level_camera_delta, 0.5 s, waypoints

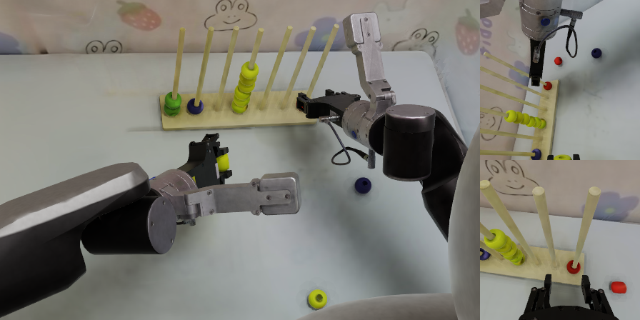R 253 751 545, -20 68 71, 97 2 26, 41. L 94 725 397, 46 61 65, 25 61 -75, 26. Camera 860, 14 86 48, 99 -16 0

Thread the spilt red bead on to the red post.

R549521518478503494502 L523471542523478485494
